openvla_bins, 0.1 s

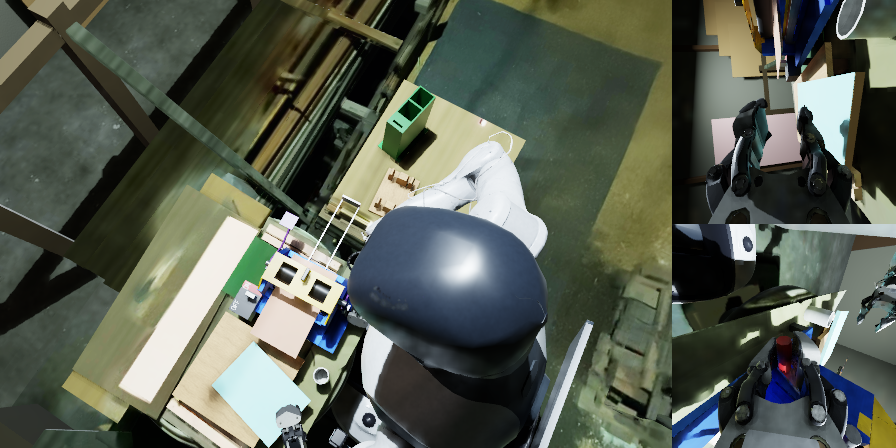R 62 268 1248, -22 90 38, -31 31 -90, 20. L -114 453 1101, -28 -86 43, 6 43 90, 37. Camera 1337, 0 -31 -95

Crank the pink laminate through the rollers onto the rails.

126 131 121 129 128 128 26 135 137 133 127 127 109 82
